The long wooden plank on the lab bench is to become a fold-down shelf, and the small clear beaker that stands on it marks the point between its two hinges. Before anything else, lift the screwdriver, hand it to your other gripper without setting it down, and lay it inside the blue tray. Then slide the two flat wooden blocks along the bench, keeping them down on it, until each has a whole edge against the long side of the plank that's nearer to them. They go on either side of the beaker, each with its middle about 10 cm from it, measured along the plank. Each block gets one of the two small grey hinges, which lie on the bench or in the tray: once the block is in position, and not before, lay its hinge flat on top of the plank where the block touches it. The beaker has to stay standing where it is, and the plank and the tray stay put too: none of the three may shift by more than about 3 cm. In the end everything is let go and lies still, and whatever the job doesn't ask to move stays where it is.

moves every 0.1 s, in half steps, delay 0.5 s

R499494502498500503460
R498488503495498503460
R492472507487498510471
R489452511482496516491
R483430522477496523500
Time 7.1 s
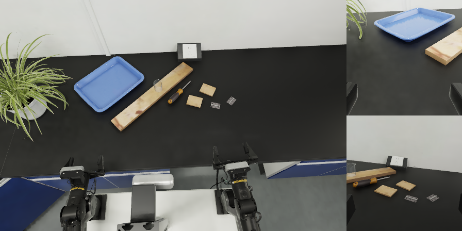C562 R559692323491501600598483509097 L409711314488532594599506511098

R477420533472496526500
R471418546466498530500
R467420555464500530500
R461426569462502529500
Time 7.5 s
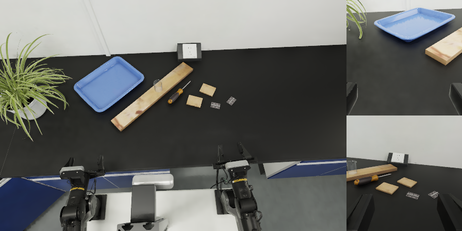C562 R559691324490507599599487511054 L409711314488532594599506511098

R459434577462504529500
R460446580466508524500
R461456579470508519500
R468466566476508514500
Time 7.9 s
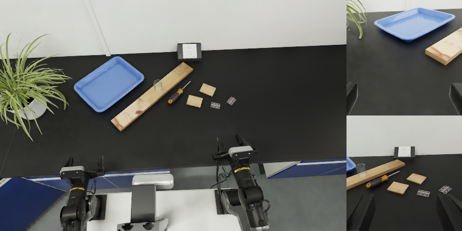C562 R555679330486523596599504513054 L409711314488532594599506511098

R468472566479508511500
R464476568477510510500
R464478568479510511500
R464484568479512511500
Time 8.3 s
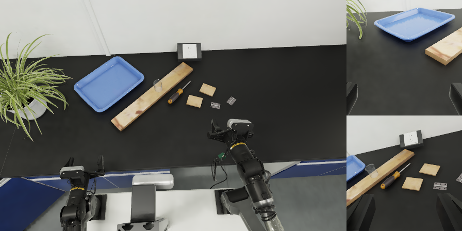C562 R548672342484542589597522507054 L409711314488532594599506511098

R462492567480512510500
R460492567480512510500
R459498565481512508500
R462502561482514506500
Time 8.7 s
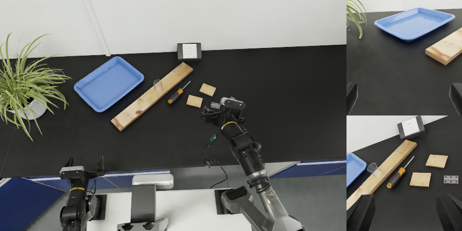C562 R541672354485555582595530498054 L409711314488532594599506511098

R461502559482514506500
R462506554483514505500
R462508551485514503500
R463510547488516503500
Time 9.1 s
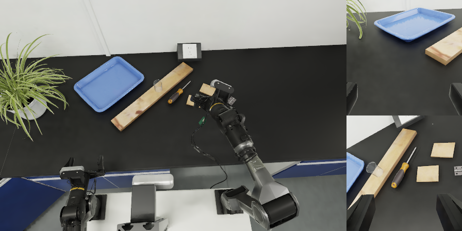C562 R533675366486566574593534487054 L409711314488532594599506511098

R465512544488516503500
R468512541489518501500
R469510536489516501500
R471512530490518500500
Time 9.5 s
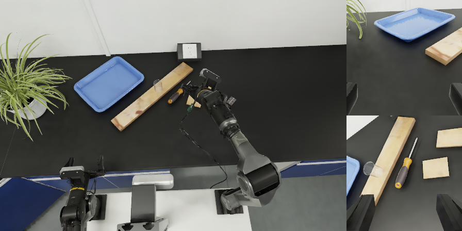C562 R524683377489576565590535475054 L409711314488532594599506511098

R473512527490518500500
R475512526491518498500
R477512523492518497500
R479508517492516497500
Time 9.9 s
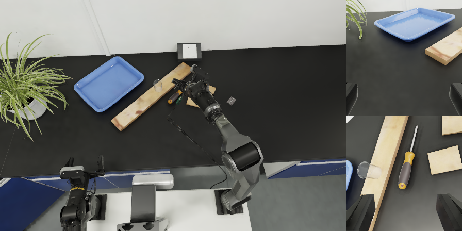C562 R516693386492582556586533462054 L409711314488532594599506511098

R483500512495516496500
R493480505500512497500
R499468502502510497500
R503460500502508497500
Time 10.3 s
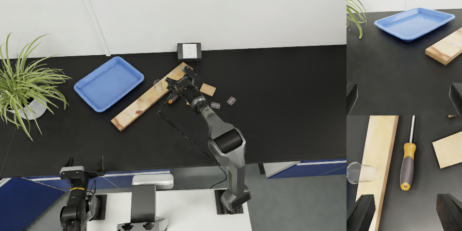C562 R508706392497588548582529451054 L409711314488532594599506511098

R506456499504508495500
R507452498504508495500
R508446496505508497500
R511442496505506497500
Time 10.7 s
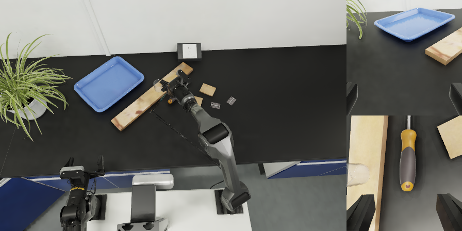C562 R503717394500591542579525444054 L409711314488532594599506511098

R512440494507504495500
R512440494507504495500
R512438494507506495500
R512434494507504495500
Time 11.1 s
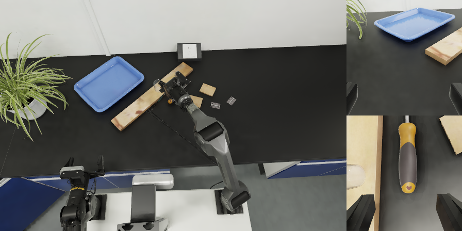C562 R501721395502592539577523441054 L409711314488532594599506511098

R516428492508504496500
R519424492508502496500
R519422492508502496500
R519422492508502496500
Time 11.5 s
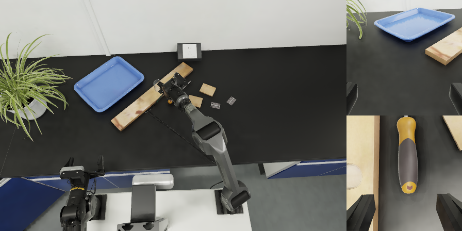C562 R500724396503593538576522439054 L409711314488532594599506511098

R519422492508502496500
R515426494510502497500
R510438497508500499500
R504460498507500501500
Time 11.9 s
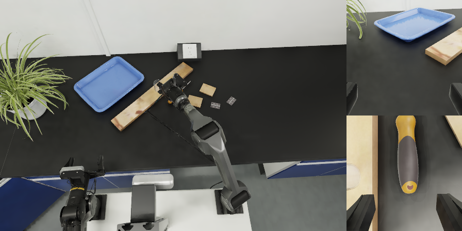C562 R499725396503593537576522438054 L409711314488532594599506511098

R501484498
hold
R501506498
R498508499
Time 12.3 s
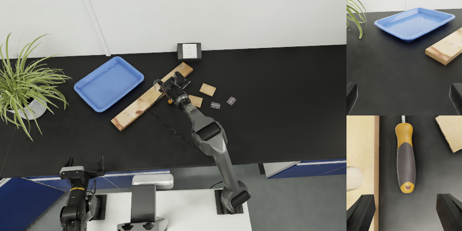C562 R502718395505592540576522438054 L409711314488532594599506511098

R500504500
hold
hold
hold
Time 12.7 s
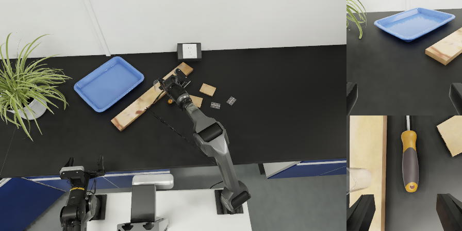C562 R502715395505591541576523439054 L409711314488532594599506511098

hold
hold
R498508509
R500518513
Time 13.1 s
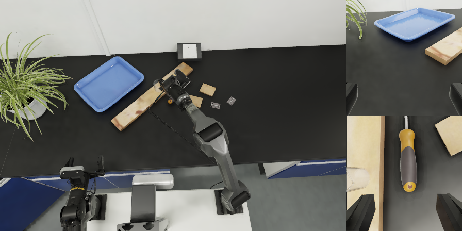C562 R502716395506591540576522439054 L409711314488532594599506511098

R502542527
R506566541
R508558535
R513560538500498500500
R512562540
R510552539
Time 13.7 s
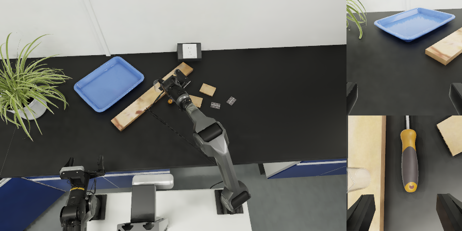C562 R501717396505591541576523439054 L409711314488532594599506511098

R511550531
R510544529
R507536523
R505532519
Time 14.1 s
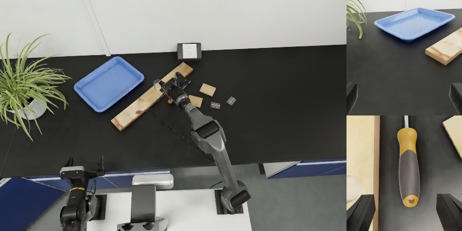C562 R502728401505591541576523439054 L409711314488532594599506511098

R504524514
R503516510
R505508507
R506506505
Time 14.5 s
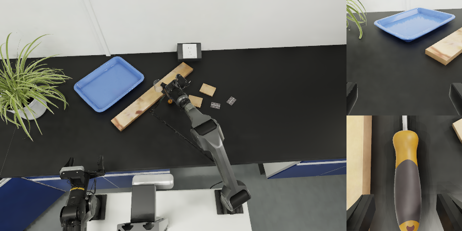C562 R504737404505591540576522439054 L409711314488532594599506511098

R508508503498500499460
R508508503498500499460
R508506503498500499470
R506502502500500500481
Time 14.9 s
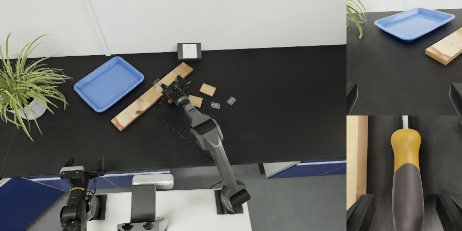C562 R503739406504591541577523440054 L409711314488532594599506511098

R506504502500500500481
R504502501500500500481
hold
hold
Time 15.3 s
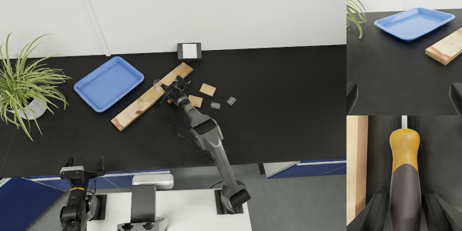C562 R503740406505591541577523440030 L409711314488532594599506511098

R500498497
R500492497
R499478494 L500498503500502503465
R501464493 L500494503499502507465
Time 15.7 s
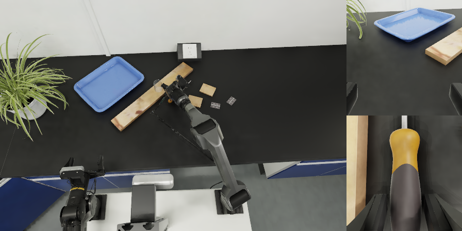C562 R504740406504591542577523440030 L409711314488532594599506511098

R498442486497498500490 L501486508500506516478
R495420481497494500490 L502478514501510524500
R484408472497480500490 L504466521506514535500
R476406463497468500490 L506450528511518541500
R469418455497458500490 L510436533516522548500
R466434450496454499490 L511428537517524549500
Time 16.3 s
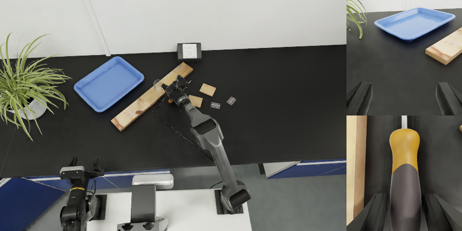C562 R505739405506592540578521440030 L409711314488533594599508510063

R465446447496452499490 L516420541520526549500
R462450445494450501490 L519414543523526549500
R461448443496450502490 L525408545526528548500
R459448442498448503490 L530408546527528547500
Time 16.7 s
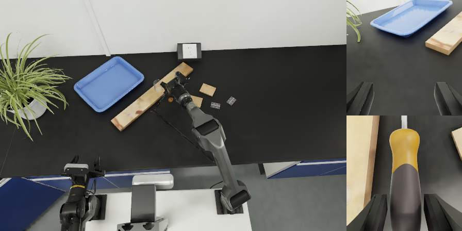C562 R504728401502592538585519451030 L409712316489535593596527501063

R460450441498448503490 L534410547527530544500
R460454441499448504490 L537412547527530544500
R461456439501450506490 L541412548529530544500
R461460439499450507490 L544414548531532542500
